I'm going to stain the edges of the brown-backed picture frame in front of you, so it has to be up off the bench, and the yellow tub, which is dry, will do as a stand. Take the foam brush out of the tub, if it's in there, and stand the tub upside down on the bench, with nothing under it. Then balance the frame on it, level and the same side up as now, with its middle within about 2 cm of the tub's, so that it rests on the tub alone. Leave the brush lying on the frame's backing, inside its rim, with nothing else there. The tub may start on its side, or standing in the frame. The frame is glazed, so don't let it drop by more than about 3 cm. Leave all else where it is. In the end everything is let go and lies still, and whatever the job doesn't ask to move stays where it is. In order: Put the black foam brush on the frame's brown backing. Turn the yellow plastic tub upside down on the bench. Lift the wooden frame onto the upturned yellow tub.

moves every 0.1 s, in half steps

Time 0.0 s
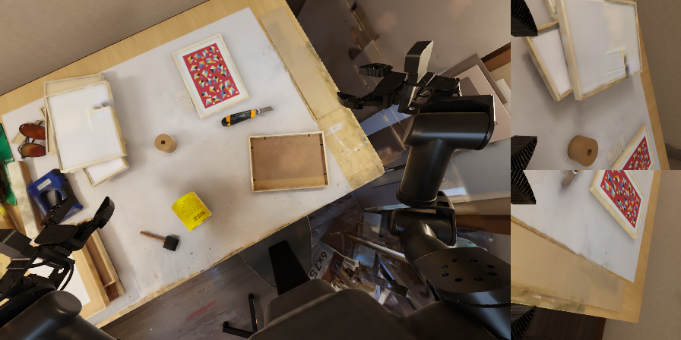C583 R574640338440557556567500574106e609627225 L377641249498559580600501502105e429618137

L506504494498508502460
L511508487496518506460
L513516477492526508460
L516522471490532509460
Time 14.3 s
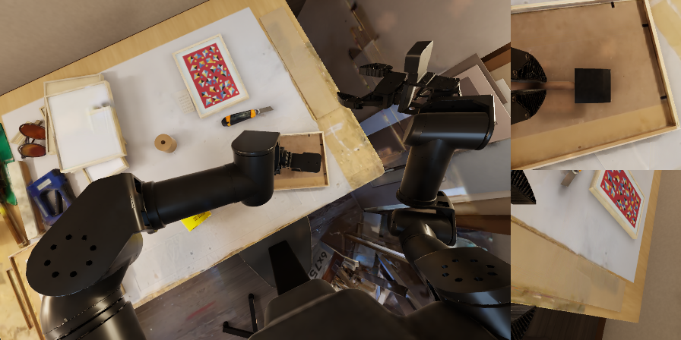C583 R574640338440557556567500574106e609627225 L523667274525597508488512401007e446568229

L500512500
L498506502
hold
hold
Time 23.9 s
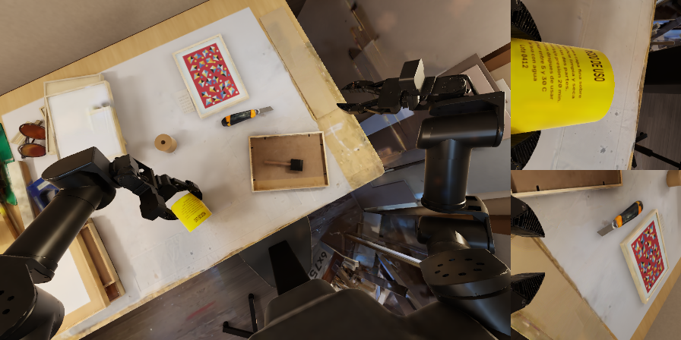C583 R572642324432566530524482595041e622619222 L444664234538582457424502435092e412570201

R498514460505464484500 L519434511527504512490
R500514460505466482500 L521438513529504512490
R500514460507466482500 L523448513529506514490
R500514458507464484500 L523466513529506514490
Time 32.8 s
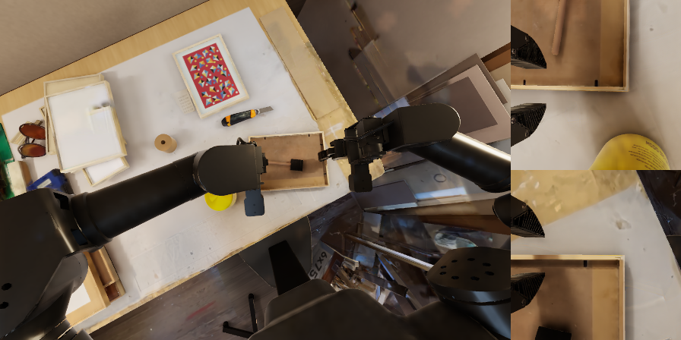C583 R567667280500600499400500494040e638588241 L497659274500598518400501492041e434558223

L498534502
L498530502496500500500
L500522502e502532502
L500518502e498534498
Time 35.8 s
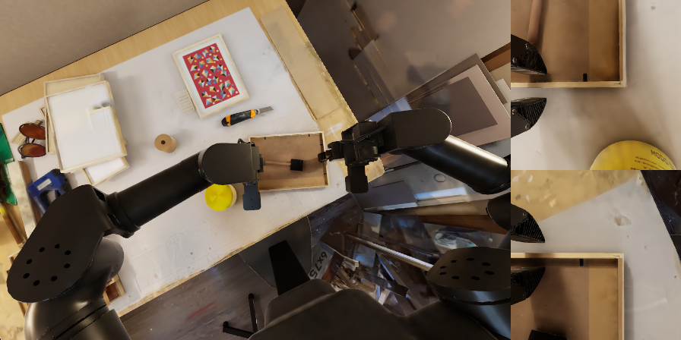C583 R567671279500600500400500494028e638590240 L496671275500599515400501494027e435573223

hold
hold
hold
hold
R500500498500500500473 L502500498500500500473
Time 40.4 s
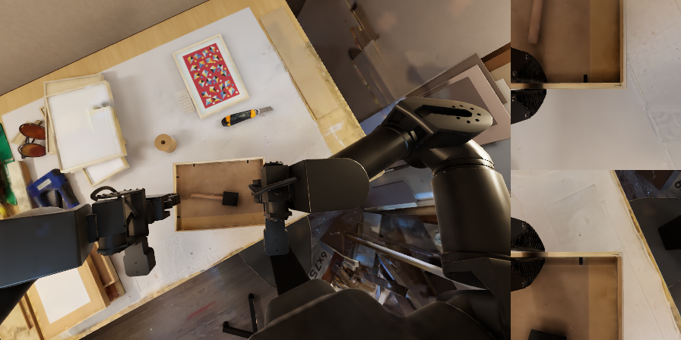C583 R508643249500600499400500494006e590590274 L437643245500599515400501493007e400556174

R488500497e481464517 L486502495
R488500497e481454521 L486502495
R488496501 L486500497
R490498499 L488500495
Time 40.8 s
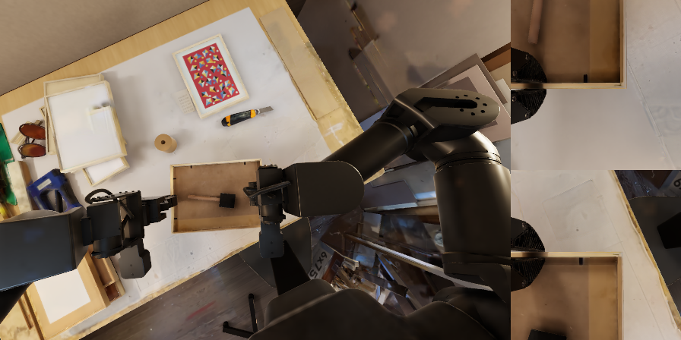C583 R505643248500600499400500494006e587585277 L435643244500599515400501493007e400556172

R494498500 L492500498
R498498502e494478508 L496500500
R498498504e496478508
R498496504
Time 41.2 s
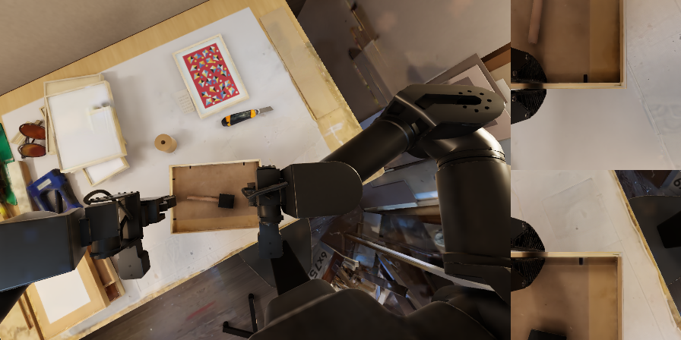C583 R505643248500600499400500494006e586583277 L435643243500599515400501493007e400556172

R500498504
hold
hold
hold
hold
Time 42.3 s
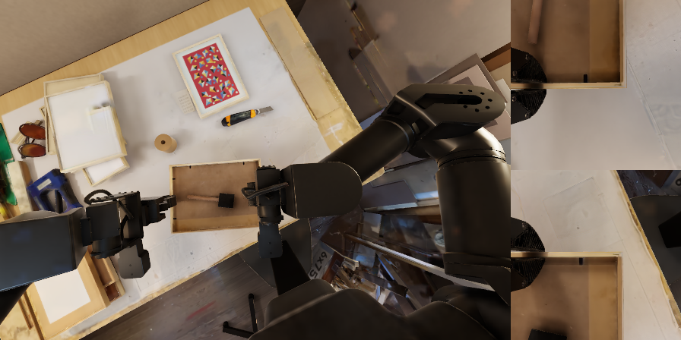C583 R505644248499600499400499494007e586582278 L434644243500599515400501493007e400556172

R500508500e494468508 L500508500
R500500500 L500500500
R500500500 L500500500
hold
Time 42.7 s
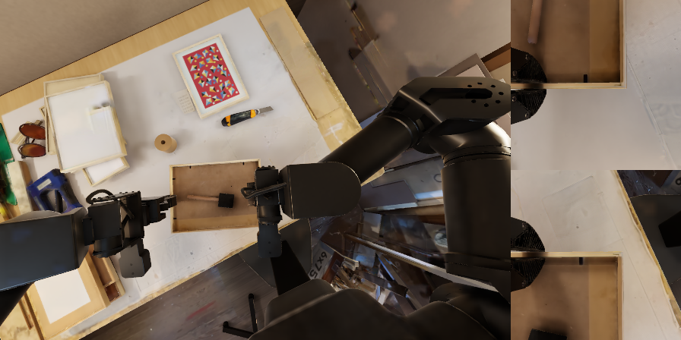C583 R504644248500600499400499494007e585578279 L434644244499599515400500493007e400556172

R498502498 L502500500
R498502498 L504500502
R498500498 L504500502
L504500502
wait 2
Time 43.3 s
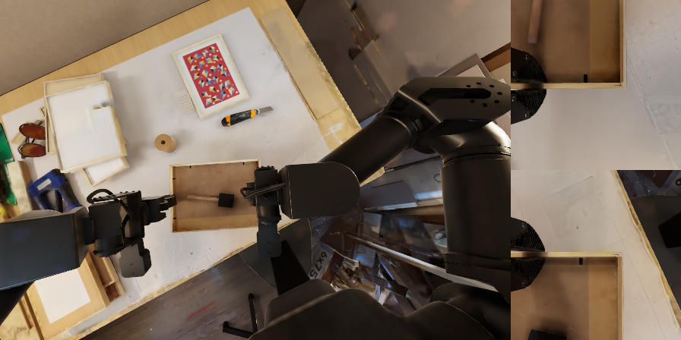C583 R504644248500600499400500494006e585578279 L434644244499599515400500493007e400556172

R498500498498500502520 L504500500500500500520
R498498498498500502520 L504498500500500500520
R500500498500500500517e498486504 L504498500500500498517
R502502496500500500507e496486504 L502500500500500498507
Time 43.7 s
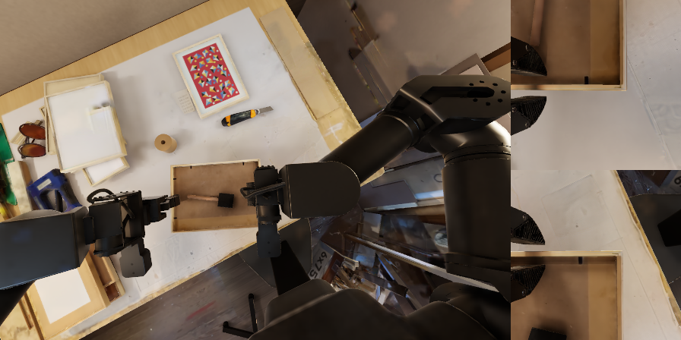C583 R504644248499600499400499494024e585577279 L435644244499599514400500493024e400556172

R502476500 L500476500
R504452500 L496450500
R529434512 L464434498
R557430521e570436498 L435428492
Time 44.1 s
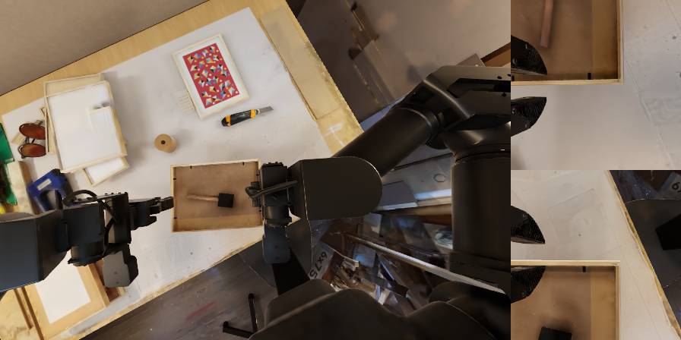C583 R509635248500600498400500494025e589573279 L431635242500599513400501494025e400553170

R561440522e576436492 L429438490
R551450523 L437450492
R529474510 L466474496
R508490504 L488490503
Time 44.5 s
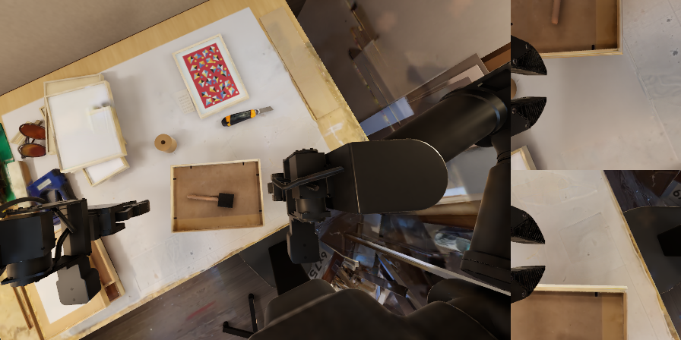C583 R517627252499600499400499494025e601565277 L421627240499599514400500493026e399551166

hold
hold
hold
hold
hold
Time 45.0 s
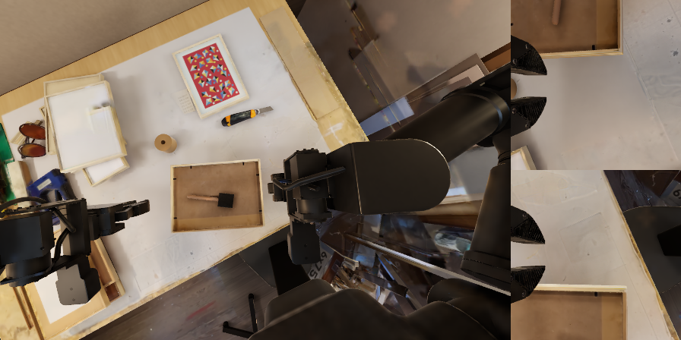C583 R517627252499600499400499494025e601565277 L421627241500599514400500493026e399551166

hold
hold
hold
hold
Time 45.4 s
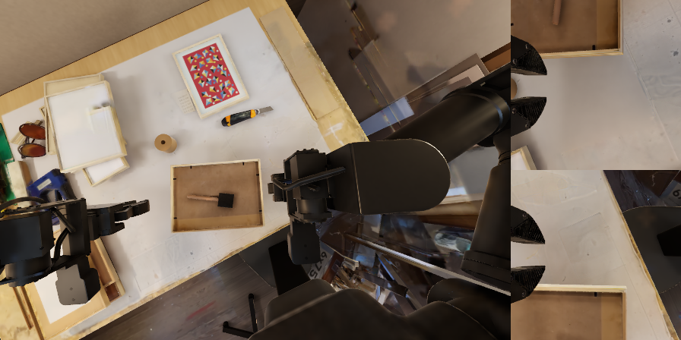C583 R518627252499600499400499494025e601565277 L421627241500599514400501493026e399551166

hold
hold
hold
hold
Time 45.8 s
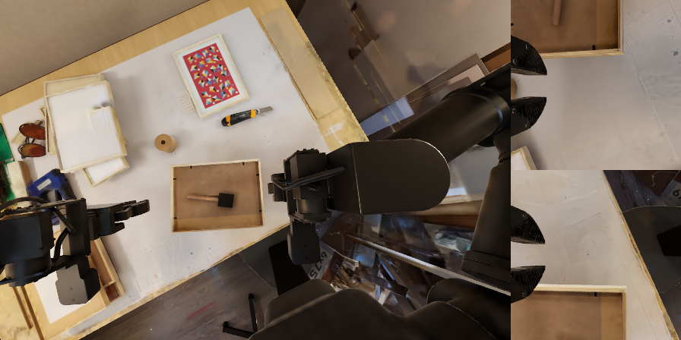C583 R518627252499600499400499494025e601565277 L421627241500599514400501493026e399551166

done
